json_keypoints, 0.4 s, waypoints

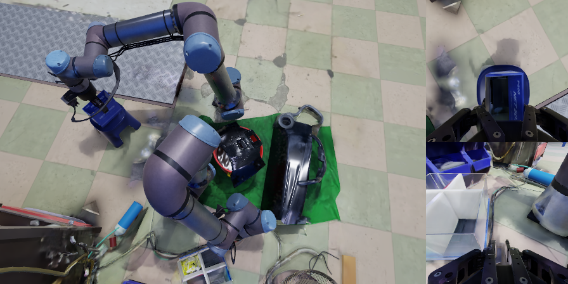R 195 -396 27, -53 -43 -73, -63 77 0, 21. L -497 -57 225, 0 0 -100, -95 32 0, 60. Camera 171 -354 1132, -13 33 -94, 93 35 0
{"right": {"points": [258.4, -343.9, 114.1, 207.7, -411.5, 26.5, 181.7, -379.6, 26.6]}, "left": {"points": [-497.7, -56.9, 345.1, -534.9, -44.4, 224.9, -459.6, -70.1, 225.2]}}

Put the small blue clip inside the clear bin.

{"right": {"points": [258.4, -343.9, 104.6, 207.7, -411.5, 17.0, 181.7, -379.6, 17.1]}, "left": {"points": [-498.2, -56.8, 383.3, -548.1, -39.1, 263.0, -446.4, -74.0, 263.7]}}
